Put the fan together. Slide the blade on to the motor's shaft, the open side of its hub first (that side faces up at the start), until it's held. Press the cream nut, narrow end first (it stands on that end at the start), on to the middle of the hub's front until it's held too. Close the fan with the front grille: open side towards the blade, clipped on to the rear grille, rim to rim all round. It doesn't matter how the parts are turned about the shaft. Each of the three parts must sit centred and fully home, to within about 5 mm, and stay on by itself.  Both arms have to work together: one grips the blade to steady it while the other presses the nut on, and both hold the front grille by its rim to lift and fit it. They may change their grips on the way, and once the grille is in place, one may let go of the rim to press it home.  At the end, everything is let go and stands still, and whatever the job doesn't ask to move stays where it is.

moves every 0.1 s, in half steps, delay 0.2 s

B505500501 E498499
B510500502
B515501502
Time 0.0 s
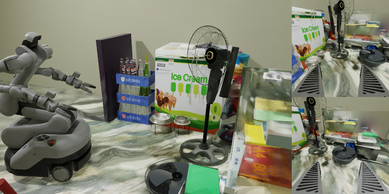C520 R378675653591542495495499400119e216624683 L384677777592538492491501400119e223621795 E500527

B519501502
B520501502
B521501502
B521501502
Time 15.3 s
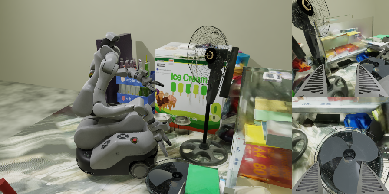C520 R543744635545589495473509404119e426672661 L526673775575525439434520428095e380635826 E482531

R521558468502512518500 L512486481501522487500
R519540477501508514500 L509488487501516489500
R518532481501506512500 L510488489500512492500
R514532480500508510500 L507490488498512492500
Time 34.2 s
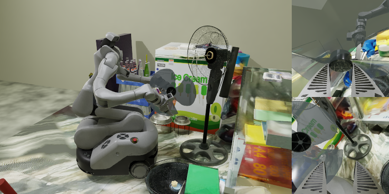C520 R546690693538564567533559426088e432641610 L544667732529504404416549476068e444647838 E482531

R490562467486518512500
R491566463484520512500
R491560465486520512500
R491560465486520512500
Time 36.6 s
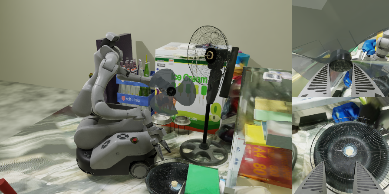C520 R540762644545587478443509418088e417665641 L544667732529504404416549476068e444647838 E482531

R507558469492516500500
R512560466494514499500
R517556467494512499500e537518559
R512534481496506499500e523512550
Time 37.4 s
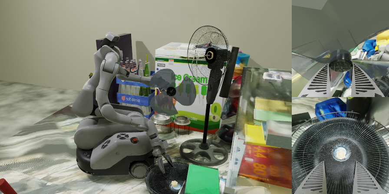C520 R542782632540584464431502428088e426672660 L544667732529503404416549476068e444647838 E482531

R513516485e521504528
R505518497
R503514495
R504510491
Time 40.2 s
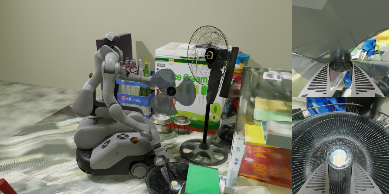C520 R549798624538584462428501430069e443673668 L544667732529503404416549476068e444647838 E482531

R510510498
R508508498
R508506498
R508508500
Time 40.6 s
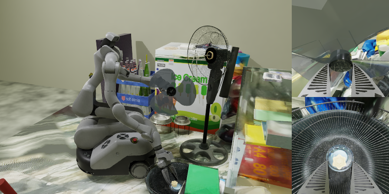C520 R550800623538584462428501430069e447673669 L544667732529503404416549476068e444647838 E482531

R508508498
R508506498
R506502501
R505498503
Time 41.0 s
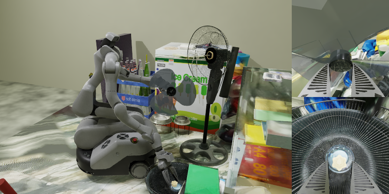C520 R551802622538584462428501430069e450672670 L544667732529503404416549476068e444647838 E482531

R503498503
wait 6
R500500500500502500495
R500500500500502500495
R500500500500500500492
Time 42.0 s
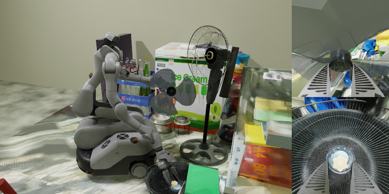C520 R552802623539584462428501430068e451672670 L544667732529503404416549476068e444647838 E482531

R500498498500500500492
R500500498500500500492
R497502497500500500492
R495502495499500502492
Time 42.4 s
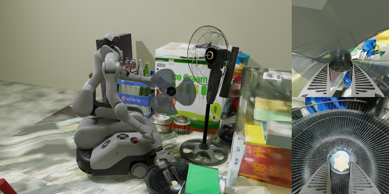C520 R553802623539584462428502430055e451672670 L544667732529503404416549476068e444647838 E482531

R497500497498500500492
R497500497500500500492
R500502498500500500492
R498502499500500502492
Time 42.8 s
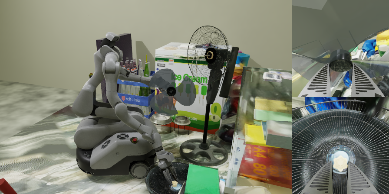C520 R552802623539584461428501430042e451672670 L544667732529503404416549476068e444647838 E482531

R495502497500500502492
R496502499500500502492
R495502497500502500495
R495502497500502500495
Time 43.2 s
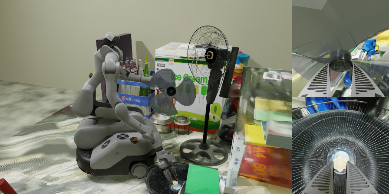C520 R553802623539584462429501430039e451672670 L544667732529503404416549476068e444647838 E482531

R495502497500500502506
R496502499
R497502497
R497502495
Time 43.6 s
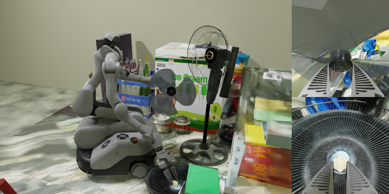C520 R553802623539584462429501430039e450672670 L544667732529503404416549476068e444647838 E482531

R495502495
R495502495
R495502495
R497502495
R497502495
R495502497
R495502497
R497502497
R497502495
R492474500 L498498500498496509490
R487444505 L496498501496494517490
R479432507 L492500500496492524490
R478458503 L494502499498494517490
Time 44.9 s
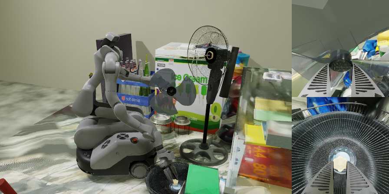C520 R553796624539584462428501430039e446673669 L544666732531504405414544474068e442646839 E482531

R481456505 L492504500496496517490
R483442506500500500500 L494498501493492520490
R485432508500498498500e449498502 L494498501494492524490
R486458503e466498512 L491502498498496517490
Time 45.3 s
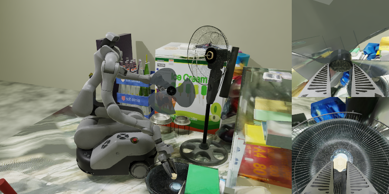C520 R551786626539584462428501430039e437673666 L543665732535505406411533469068e439644841 E482531

R489460513502494500500 L494502499496494516490
R493444514500490498500 L496496501493492520490
R494434510499488496500 L494498499492492525490
R499434506499484494500e456492496 L494496499492492525490
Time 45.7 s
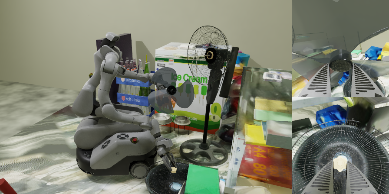C520 R550772628542583463432503427039e428673666 L543663732539506408409518462068e434641843 E482531

R503432505498478492500e456492496 L494496499490492525490
R502442516499480494500 L496496499491492523490
R505442511498478492500 L498496500491492523490
R514436505496474491500 L498492500490492525490
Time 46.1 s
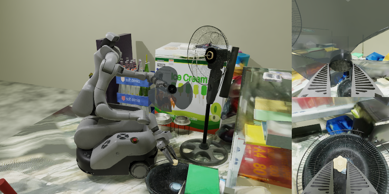C520 R552758632551580468442505419039e420671662 L543661732544507411410500456068e431639845 E482531

R511442503496474491500 L498494499489492523490
R512442507498474490500e471484464 L500492498489492521490e482508494
R512436507498474490500e472482462 L502488500485492524490e482510492
R510440508496476493500 L502486500485492522490
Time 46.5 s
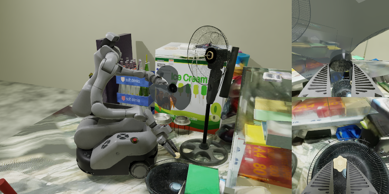C520 R557745634562575477458508410039e414668655 L544659733549507413415482451068e428638845 E482531

R510440508496476493500 L504486499486492520490
R513436509496474491500 L506484499484490520490
R513442509496474491500 L506484499486492520490
R513442509498474492500 L506484499484492518490
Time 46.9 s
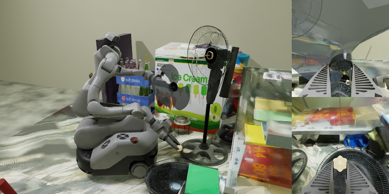C520 R560732637570570486472508404039e410665647 L545655733553506415421466449067e426639844 E482531

R515436511498474490500 L508480500482490519490
R511442512496476491500 L508480500484490518490
R511442512496474491500 L510478500484492518490
R516434508496472491500 L512476499482490519490
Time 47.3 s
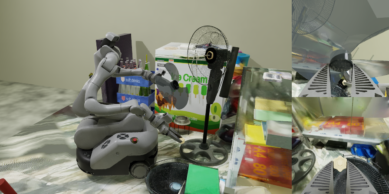C520 R563719640576565498490508401039e408660637 L548651733558504419431450448067e423641843 E482531

R514440507496476491500 L512476499483490514490
R515440511498476490500 L512472499483492514490
R515434513498474490500 L516470500479490515490
R515440509496476491500 L516470500482490513490
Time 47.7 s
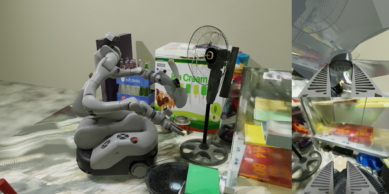C520 R566704644580559512511506401039e408653627 L551647734564503423443434451067e422644840 E482531

R515444511493476489500 L518466500481488513490
R515438513493474487500 L521462501477488516490
R513448509493478489500 L518464500480490511490
R514448515488478486500e507488486 L525456502478486512490e500534467
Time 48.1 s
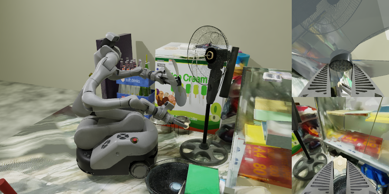C520 R569690648581552525529501404039e410648621 L555642735570500428456421457067e421649836 E482531

R516436525485476481500e509488485 L532448504471482515490
R520428530482476478500 L538438505466482514490
R517432535478476477500 L541438506466480513490
R515436537477476475500 L543434506468478512490
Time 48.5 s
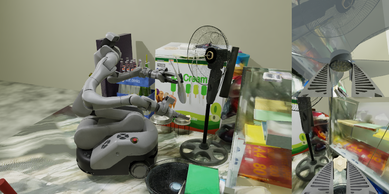C520 R572678653583545534543488411039e411645617 L561635736577497436470410468067e421656829 E482531

R514436540477476475500 L543430506466478513490
R514438540477476475500 L548424509465478509490
R515438537477476475500 L550424510465478509490
R515436537477478475500 L552424512467476506490
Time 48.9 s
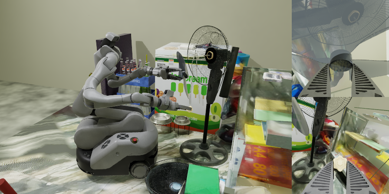C520 R574665662584536541553465423039e414642614 L570624736586493449483403485067e426664817 E482531

R518432539477478475500 L552420512466474504490
R518430539477476475500 L555420515466474504490
R519430536477476473500 L558418517466474504490
R519430536477476473500 L561418514468472504490
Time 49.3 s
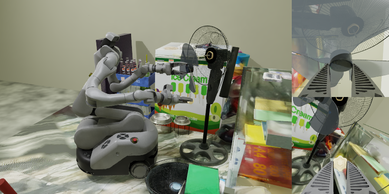C520 R575656669582530548557447437039e418640611 L578614738593490464490401502067e434671801 E482531

R516432539477476475500 L561414512467472502490
R516432541477478475500 L561414512467472500490
R516432541477476473500 L561414512467472502490
R516432539477476473500 L536442505480484501490e576468457
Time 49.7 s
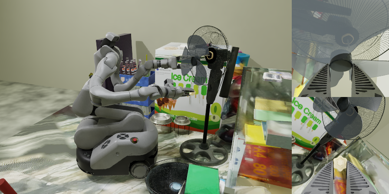C520 R577642678578523558553426458039e427636607 L591599740598487487491403524067e450671778 E482531

R517430537477476473500 L511468501491494498490e552486518
R512454524486486485500e542494496 L503490505
R512454524486486483500e543494498 L502494501
R515440529482482478500 L500494498e522496530
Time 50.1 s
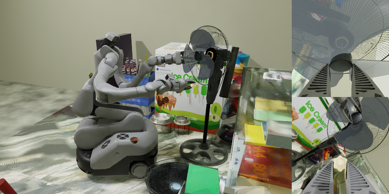C520 R579632685572521566546414477039e438632605 L596593742599487496489406532067e461667771 E482531

R513448519487488482500 L500494498e525496535
R514448521485486481500 L501492504
R514446532480480478500e564480501 L500492502
R511448520485486481500e551506508 L500494498
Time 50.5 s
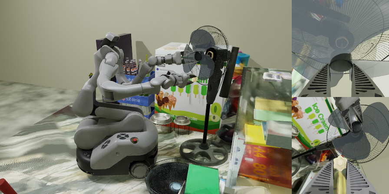C520 R580625690568519571538409488039e445630604 L596593741599488496489406532067e464666774 E482531

R514430515489490480500 L500496498e514496521
R511446520487488482500 L500496500e516496525
R513444518485486481500e559496512 L501492504
R510454508490492486500e546524520 L500492500
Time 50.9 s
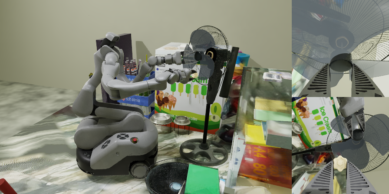C520 R581619696561520577528404503039e456628605 L596593741599488496489406532067e466666776 E482531

R511450510497494486500 L498494499
R507466511495494489500 L498496500
R506468509493494489500e538514520 L500496500e507498513
R506472507494494491500e536518522 L500494500e510496514
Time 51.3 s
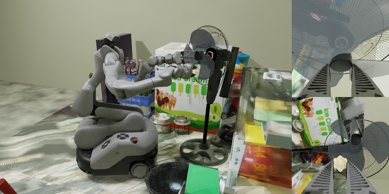C520 R583614698559520578521403509039e463629607 L596593741599487496489406532067e467665777 E482531

R504474509498494492500 L500492502
R503478505499496494500 L498494500
R503484503497498495500 L498494500
R503486503497498495500 L498494500
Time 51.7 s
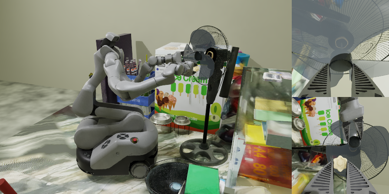C520 R583610699556520580515402514039e469630610 L596593741599487496489406532067e468665779 E482531

R503486505497496497500e522506513 L500494500
R503488503e522508513 L500494500
R503488503 L500494500
R500494500 L498494500
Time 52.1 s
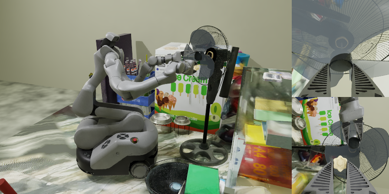C520 R584609700555521581513402516039e472630611 L596593741599488496489406532067e468665779 E482531

L498494500
L500496500
L500496500
L498494500
L498494500
L500496500
L500496502
L500496502
L498494500
L498494500
L500496502
L511496510
L523496517
R508484525494494491500 L523496517
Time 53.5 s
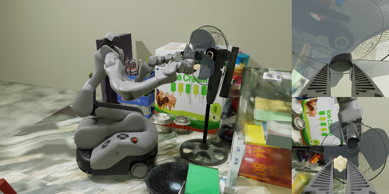C520 R584608700555521581513402516039e474630612 L597593742599488496490406532067e468665779 E481531

R514468548488488484500 L521494511
R514454548488488484500 L516494508
R515448552490488484500 L516494508
R517454560489486482500 L519496510
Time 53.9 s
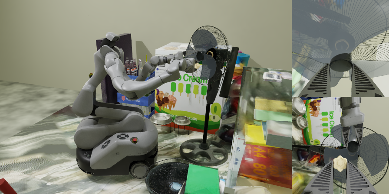C520 R585606705552523582507403522039e479630615 L601593745599488496490406533067e470664781 E481531

R512458549492490485500 L514494507
R513462552493492489500 L516494506
R516474564492492492500 L518494508
R511476551496494493500 L514494507
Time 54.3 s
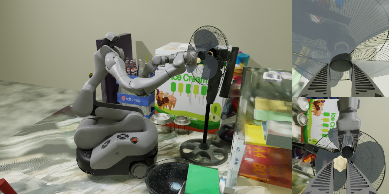C520 R589600716548524584496405530039e492626622 L604593747599488496490406533067e471663782 E481531

R511482551499496494500 L514494505
R516496564 L516496508
R510494549 L512496505
R510494547 L511494503
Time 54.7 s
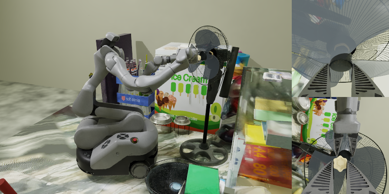C520 R591598725546525585492406533039e498624628 L607594749599488496490406532067e472663783 E481531

R515500554 L514494507
R511498543 L510494506
R511496534 L509496504
R515500535 L510496506
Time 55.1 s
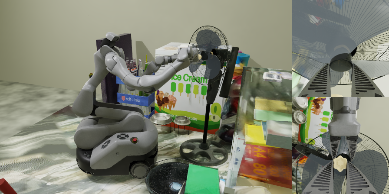C520 R593598736546525585491406532039e502625634 L610594750599488496490406532067e473662784 E481531

R513500536 L510496506
R508498525 L508496506
R509498518 L503496503
R510500516 L502496501
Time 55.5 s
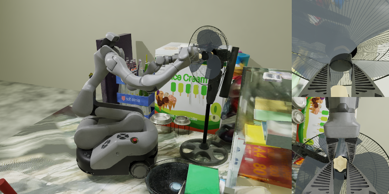C520 R596598741546525585491406532039e504625637 L611594750599487496489406532067e474662785 E481531

R510500516 L502496501
R508500515 L500496502
R507500513 L500496502
R507500513 L500496502
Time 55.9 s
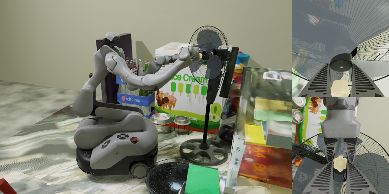C520 R597598744546525585491406532039e506624640 L611594751599487496489406532067e474662785 E481531

R507500513 L500496502
R507500511 L500496502
R504500507 L500496502
R503500503 L500496502
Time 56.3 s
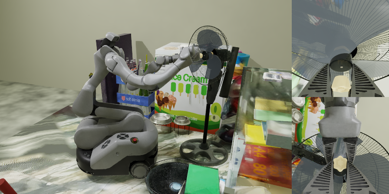C520 R598598746546525585491406532039e507624641 L611594751599487496489406532067e474662785 E481531

L500496502
L500494502
R501502504 L500494502
R501502504 L500496502
L500496502
L500496502
L500496502
L500496502
L500494502
L500494502
L500496502
R510500506 L500496502
R519500510 L500496502
R514498507 L500496502
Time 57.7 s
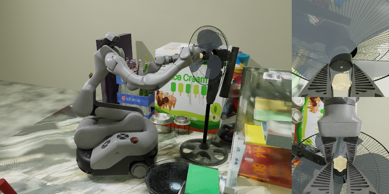C520 R599599746546525585491406532039e507624642 L611594751599487496489406532067e474662785 E481531

R510498506 L500496502
R512500505 L500496502
R509500504 L500496502
R507498504 L500496502
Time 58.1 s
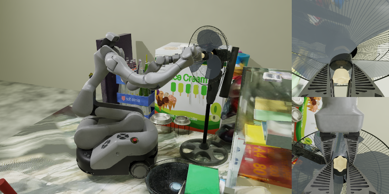C520 R603599748546525585491406532039e509622644 L611594751599487496489406532067e474662785 E481531

R508500506 L500496502
R507498504 L500494502
R507500504 L500496502
R507498504 L500496502
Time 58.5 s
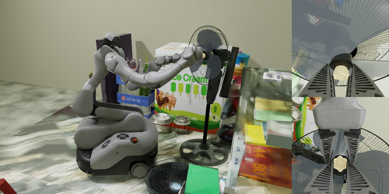C520 R604599749546525585491406532039e510621646 L611594751599487496489406532067e474662785 E481531

R507498504 L500496502
R504498501 L500496502
R504498499 L500496500
L500496500
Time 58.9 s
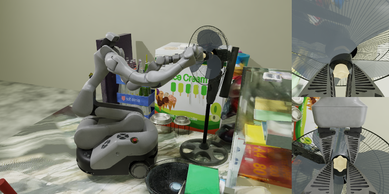C520 R605599750546525585491406532039e510621647 L611594751599487496489406532067e474662785 E481531

L500496500
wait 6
R504500499
R506500500
R506500500
R506500499
R506500499
